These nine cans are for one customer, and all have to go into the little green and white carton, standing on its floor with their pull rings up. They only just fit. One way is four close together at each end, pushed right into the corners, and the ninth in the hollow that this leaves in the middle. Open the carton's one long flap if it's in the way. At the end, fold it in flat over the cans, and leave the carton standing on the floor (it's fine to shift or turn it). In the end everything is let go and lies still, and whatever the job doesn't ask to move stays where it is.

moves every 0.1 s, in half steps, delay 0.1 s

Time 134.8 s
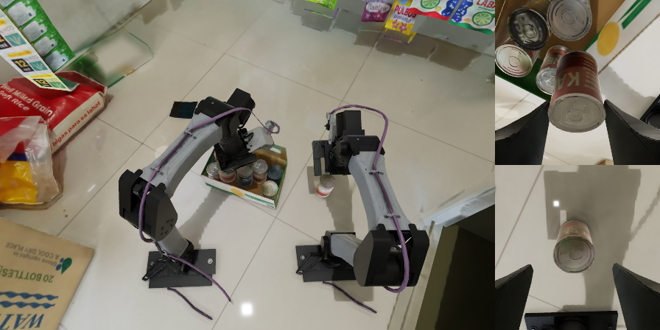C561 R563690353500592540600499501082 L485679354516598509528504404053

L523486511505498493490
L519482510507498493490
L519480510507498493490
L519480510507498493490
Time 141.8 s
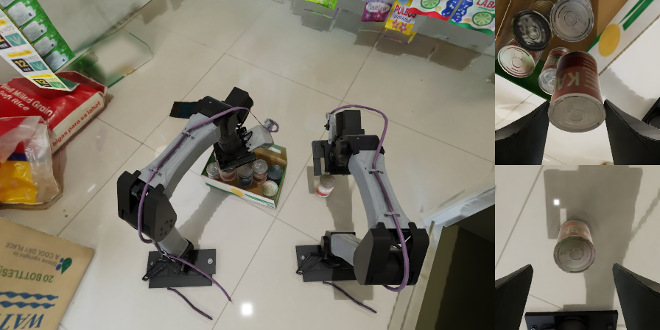C561 R563690353500592539600500501082 L484678354518598510528504404053

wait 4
R500510500496500500500 L502508500
R500518498492498499500 L504514502496500502490
R500524498488498499500 L505518505494500503490
R500526498488500499500 L507522507494500503490
R500524498490500499500 L507524509493500505490
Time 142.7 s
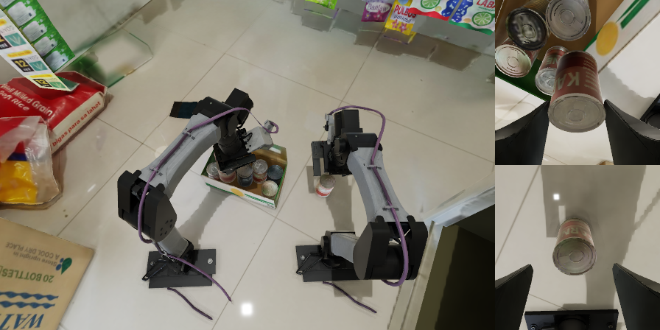C561 R563693353500594534600500501082 L484679354517598508528503404053

R500524496490500499500 L507528509491500505490
R500524496488500499500 L507532509491500507490
R500528496486500498500 L507534509489500507490
R501528494486498498500 L507536507489500507490
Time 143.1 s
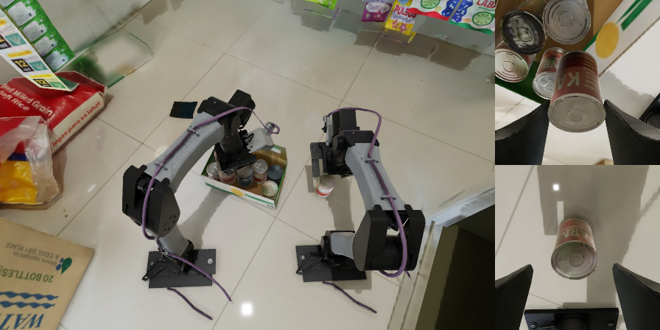C561 R563697353500596528600500501082 L485683355515599504528500404053

R501526494488498499500 L507536507489500507490
R500518496492500499500 L505528505491498507490
R500518496492500499500 L506530503493498505490
R500516496492500499500 L505532505
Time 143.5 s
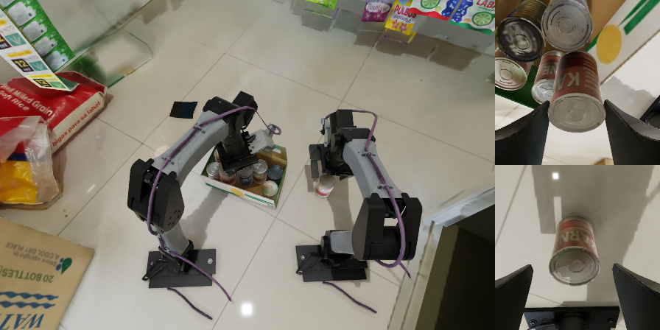C561 R563699353500597524600500501082 L485685355513599502528498404053

R500518496492500499500 L504536502498498502490
R500516496492500499500 L504540502
R500516496492500499500 L502538500
R500516496492498499500 L502532500
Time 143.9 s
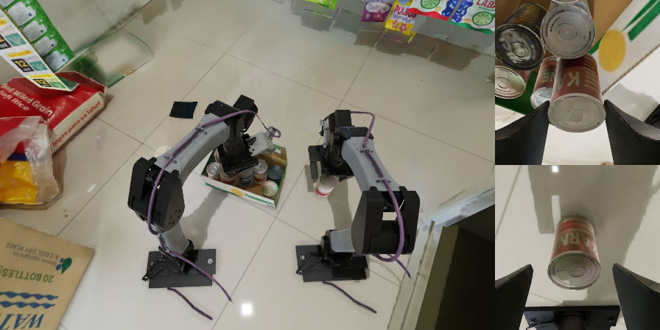C561 R563702352500598519600500501082 L485690356513599502528498404053

R500510496 L502532500498498502490
R500506498 L502532500500498500490
L500534500
L500530500500498500490
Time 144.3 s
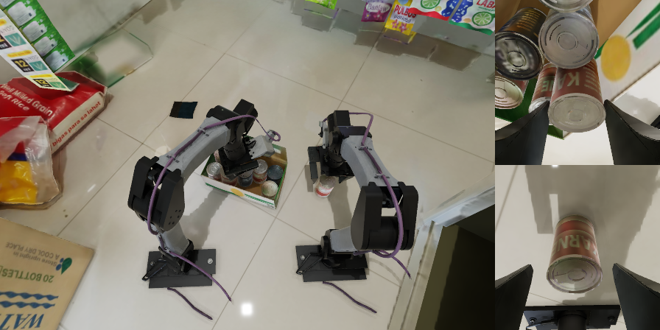C561 R563703352500598517600500501082 L485694356514599502528499404053

L500528500502498498490
L500524500
L500520500
L500518502
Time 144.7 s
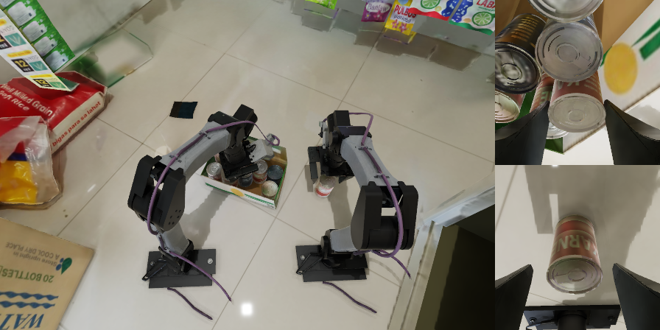C561 R563703352500599517600500502082 L485699356514599503527499404053

L500518502502498498490
L500516502
L500514504
L499514506
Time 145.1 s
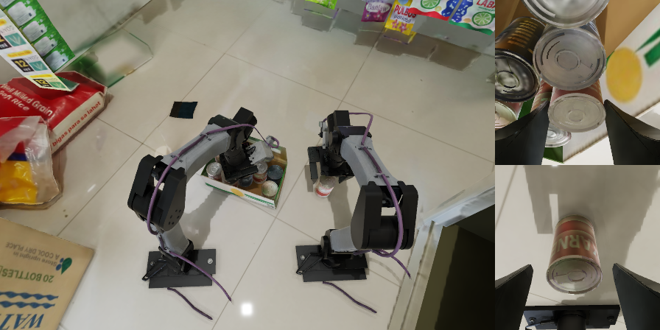C561 R563703352500599517600500502082 L485701356514599504527500404053

L501512506
L501508506
L502506504
L502506504
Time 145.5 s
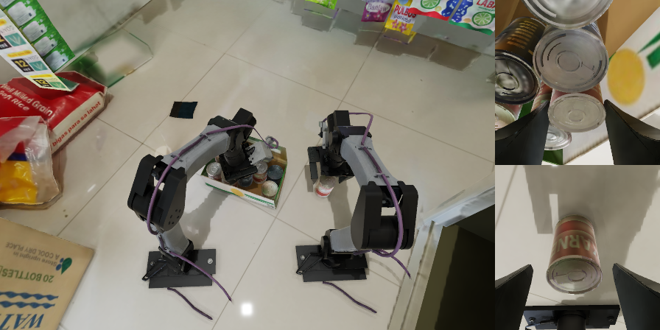C561 R563703352500599517600500502082 L485702357515599504528500404053

L502506504
L502506504
L502506504
L502506504
L502504504
L502504502
L502504502
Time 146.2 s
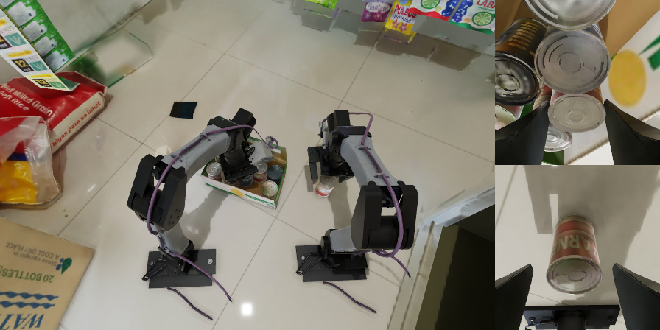C561 R563703352500599517600500502082 L485702357515599505528500404053

L502504502
L502504502
L502504502
L502504502
L502504502
L502504502
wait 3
R500500500500502500460 L500500502500500500514
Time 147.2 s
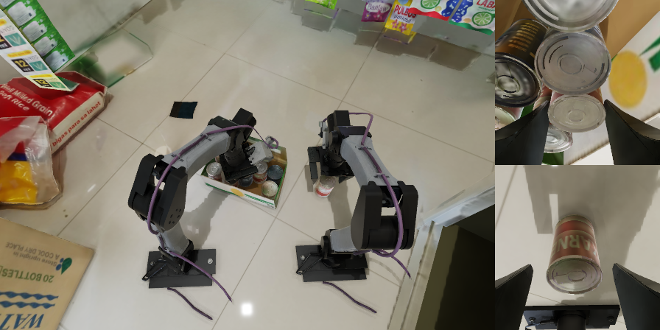C561 R563703352500599517600500502082 L485702357515599505528500404053

R500500500500500500460 L500502502500500500505
R500500500500500500475
R500500500500502500487
R500500500500502500487
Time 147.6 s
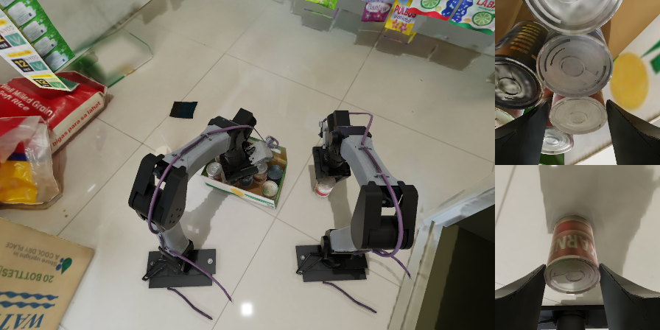C561 R563703352500599517600499502053 L486703357515599505528500404057

R500500500500500500487
hold
R500480502512500501490 L500476500506500497500
R499458506522502501490 L500454502515500492500
R499416506524498501490 L502422504521498488500
R498382504522496501490 L502394504526496485500
R471370507516490502490 L488388513520494486526
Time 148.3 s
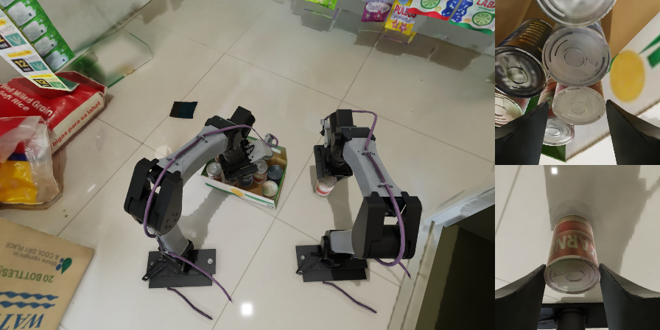C561 R563697351500598521600499502053 L486698357518598510529504404057

R442372511518482502490 L475392521515490490526
R421404503514480502490 L460420532511484489514
R416432496512484503490 L452444533512480487500
R417450490510488503490 L448456530510478485500
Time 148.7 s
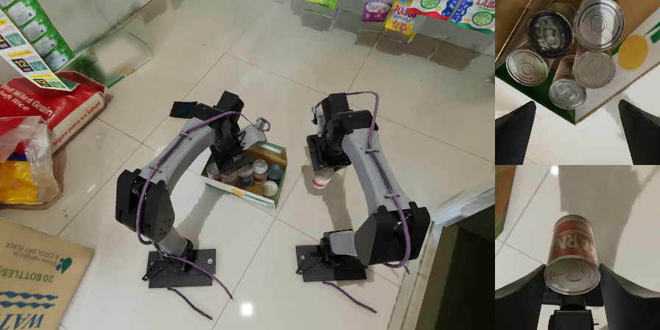C561 R554681350497597523599500515053 L480685361521596516537507408083

R446464496508498503490 L468462518509486489500
R448468500508498501490 L463460522510488487500
R440468499506496501490 L452458529510484485500
R424466495504490500490 L435454539512478485500
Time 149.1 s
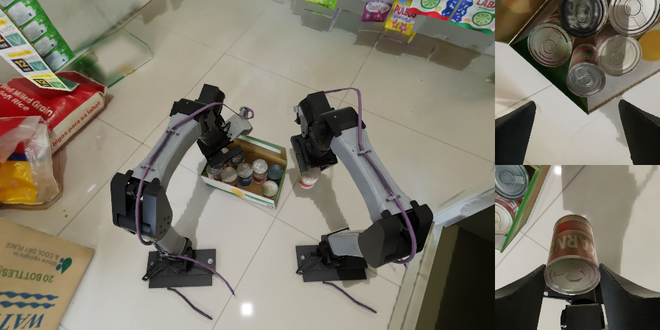C561 R542676348494597523597500525053 L470683366524595521551506414083

R442470499506496503490 L454460529509486489500
R441474501506498503490 L457464527509488489500
R433474502506496501490 L450468532508486487500
R419474503504492502490 L435470539508480487500
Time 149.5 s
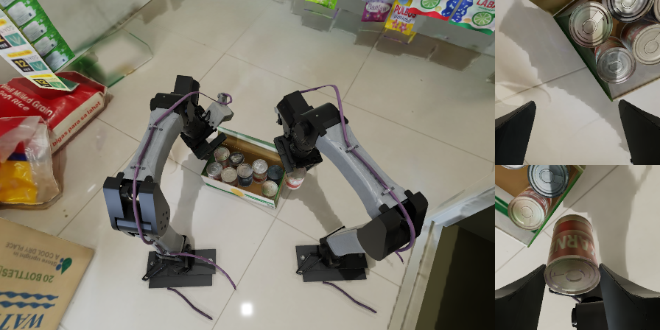C561 R531674347492597522595501533053 L460679372526592528563506422083

R439478505504496502490 L454476531505486491500
R439482507504494502490 L463480524503488490500
R429484508506492503490 L465478526503486488500
R418484509506488503490 L459478527506482487500
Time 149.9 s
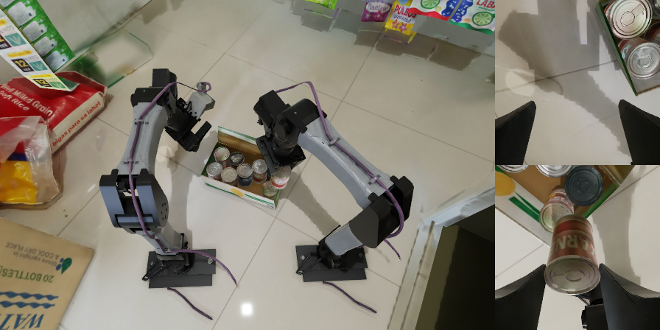C561 R519673347490597520592501540053 L450677377527591533572504430083

R439486507504492502490 L471482521505486491500
R449490508505494505490 L482482518503488490500
R455492509505496505490 L486482518505490493500
R453492507505494505490 L482484518505492493500
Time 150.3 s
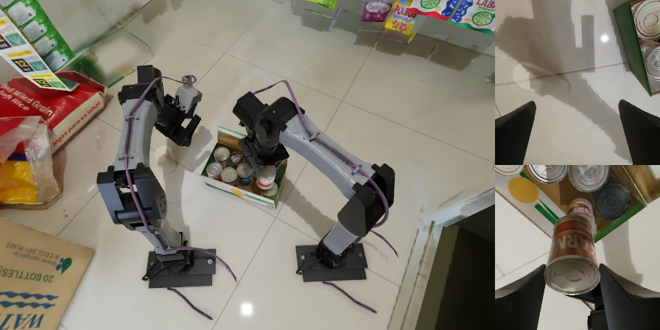C561 R511674347489598518589501546053 L445676380527589536577501437083

R455492509505496505490 L484486514505492495500
R461490509505498507490 L488484515505494495500
R467488510505498507490 L492484513504496496500
R473492509507500507490 L492488515504498496500
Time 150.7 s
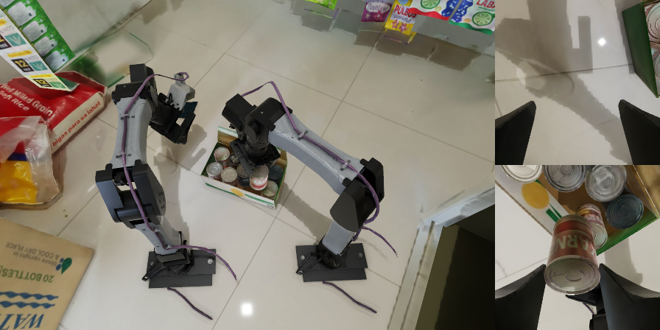C561 R506675347489598517587501549053 L442676381527589537580500440083

R475494505507500507490 L492492513
R479498504505500507490 L490494513
R484504502 L488492515504500496500
R488506501 L492490515506500499500
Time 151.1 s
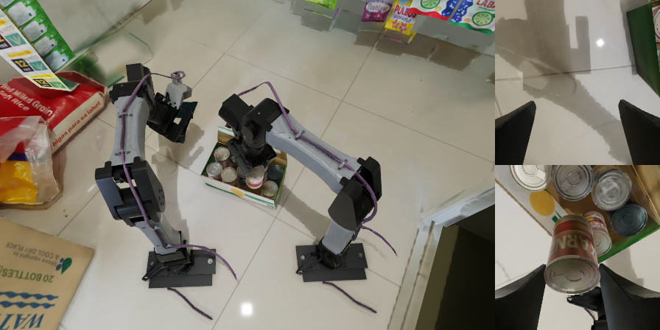C561 R503675349486597519586502550053 L440677382528589537581499442083

R490506497 L497488512506502499500
R495504495 L501486510506502499500
R494502497 L501486508506502499500
R494502497 L501486508506502501500
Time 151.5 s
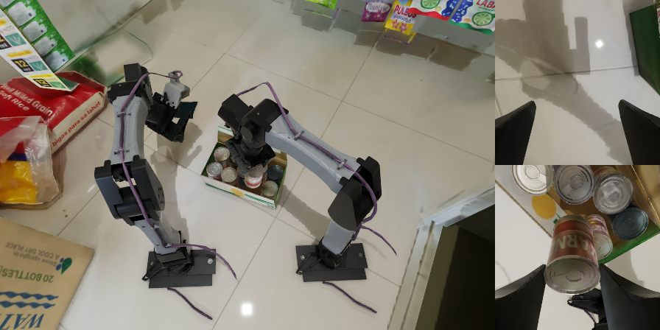C561 R503676349486597519586502551053 L439677383528588537582498443083

R494502497 L501488508506504501500
R494502497 L501488508506504501500
R494502497 L501488508506504501500
R494502497 L503488508
R494502497 L501488508
R496502498 L501488506
L501488506
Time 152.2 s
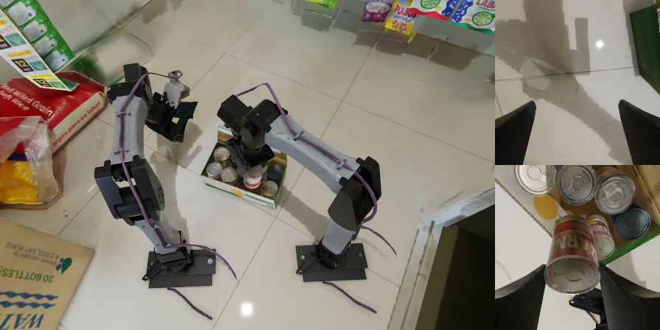C561 R502676348486597519587503550053 L439677383528588537582499442083

L501488506
L501488506
L501488506
L501490506
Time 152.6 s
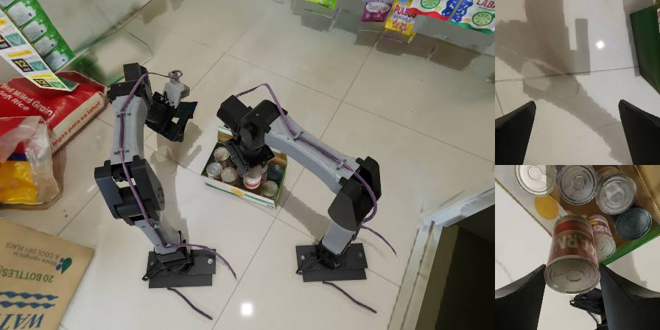C561 R502676348486597519587503550053 L439676383528588538581499442083

L502492504
L502496502
hold
hold
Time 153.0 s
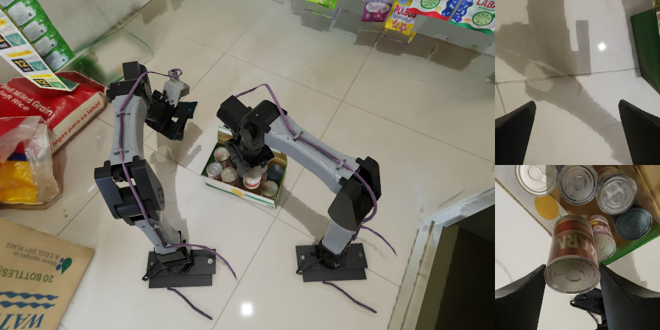C561 R502676348486597519587503550053 L439676384528588539581500441083

hold
R502508502498500496490
R500516502497500494490
R500522504495500493490
R502522504495500493490
R502514504496500496490
R502516504496500496490
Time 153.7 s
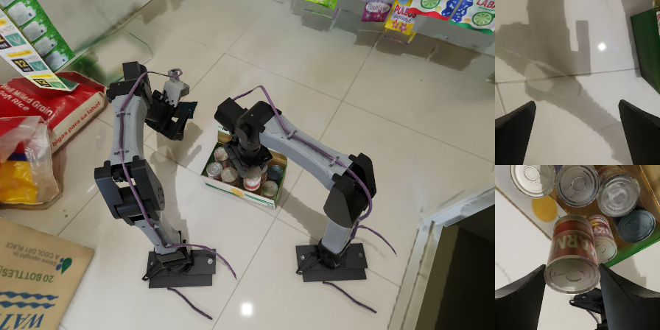C561 R502680349489598516587501550053 L439676384528588539581500441083

R502518504495500493490
R502522504495500493490
R502524504495500493490
R502522504495500493490
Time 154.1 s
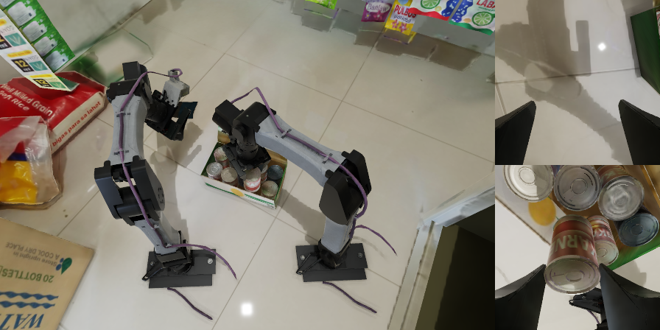C561 R501683349492599514587500550053 L439676384528588539581500441083

R502518504495500493490
R502518504
R502518504
R504520504
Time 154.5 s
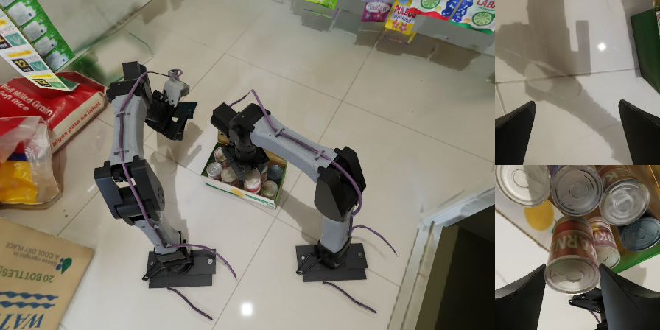C561 R501687349495599512587499550053 L439676384528588539581500441083

R506522503
R508522503
R506520503
R506520501500500500490
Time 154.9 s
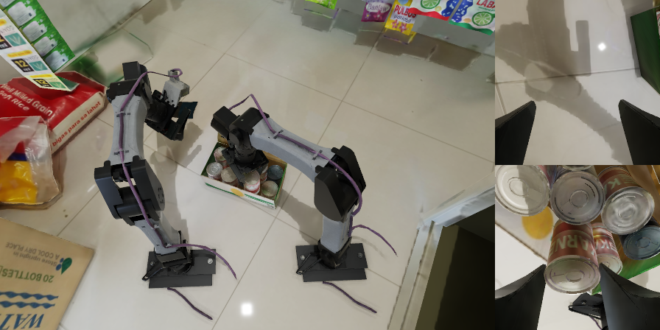C561 R501691350495599512587499550053 L439676384528588539581500441083

R506522501502500502490
R508522501
R508516499
R508510499502500504490
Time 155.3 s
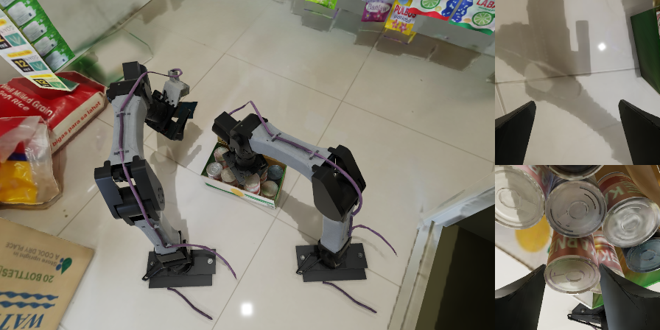C561 R501696350496599513587497550053 L439676384528588539581500441083

R506510501501500506490
R506502499501498506490
R504498498501498506490
R504496500503498508490
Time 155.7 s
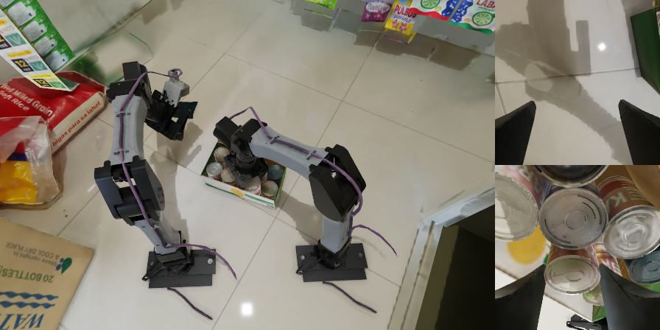C561 R502700350496599514587497550053 L439676384528588539581500441083

R504498500503498508490
R504494498501498508490
R506496501501498506490
R506500503499498506490
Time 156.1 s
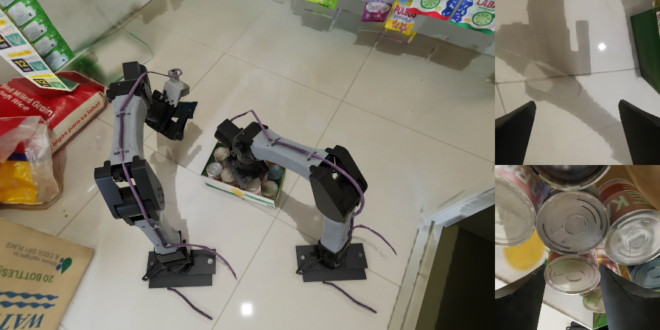C561 R502702350495599515587497550053 L439676384528588539581500441083

R506502503
R506502503
R506502503
R506502503
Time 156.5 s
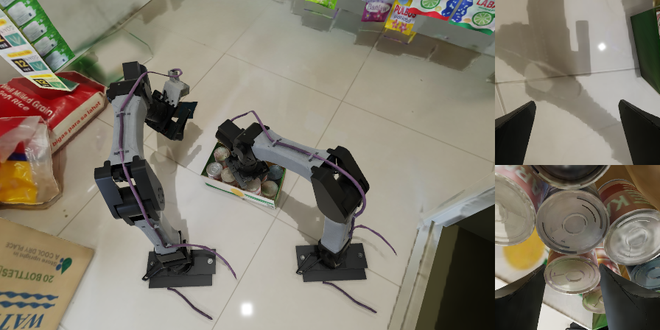C561 R502702350494599515587498550053 L439676384528588539581500441083

R506502503
R506502503
R506502503
R506502503
R506502503
R506502503498500504514
R505502505498500504505
R506500503
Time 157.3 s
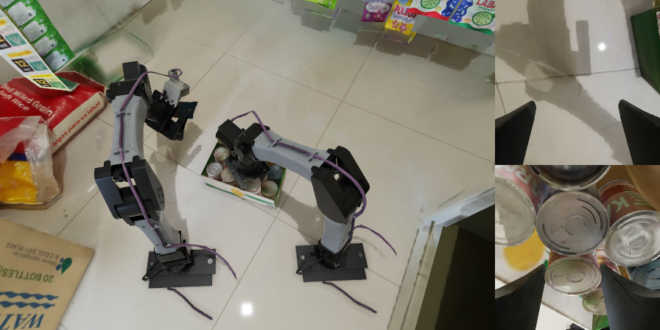C561 R502702350493598516587498550058 L439676384528588539581500441083

R506498499
R506498501
R506498501
R506498501
R506476503503500508500
R504454504509500513500
R503422508512504516500
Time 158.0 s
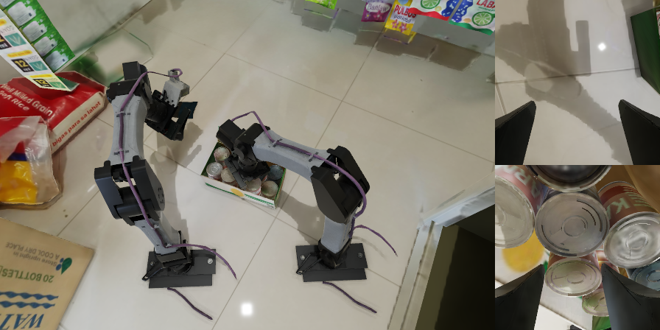C561 R502702350492598516587499550058 L439676384528588539581500441083

R502398514514506516500
R505382545505518507460
R505374575500530502460
R508412600502534502468
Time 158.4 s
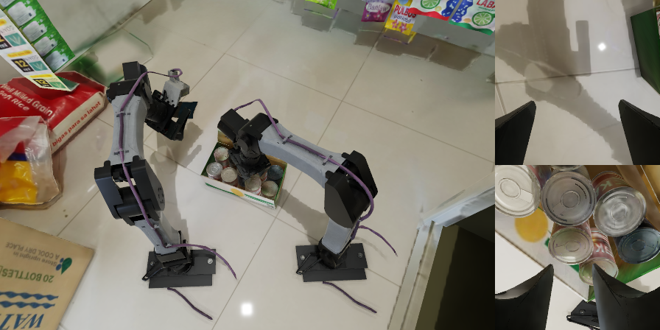C561 R503684354491598519589500545019 L439676384528588539581500441083

R514464602504530502488
R525488594502526498495
R524490569502520498500
R526486571504518500500
